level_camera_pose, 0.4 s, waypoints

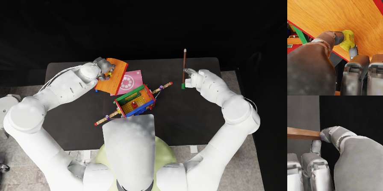R 266 1076 544, -64 54 54, -64 -77 1, 7, tips -37 -85 194, -34 -98 193, -20 -74 103, 1 -77 96, 20 -84 87. L -175 991 477, 2 99 13, 30 -13 95, 17, tips -42 80 196, -41 106 197, -20 74 102, 0 76 96, 18 82 86. Camera 1217, 1 94 33, 100 -1 0
R566769386436554554436423501007t500500500i500500500m500500500r500500500l500500500 L456748369502599513530487595017t500500500i500500500m500500500r500500500l500500500

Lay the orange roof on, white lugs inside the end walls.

R565767386434550555441419503000 L461747368503599513537487592000
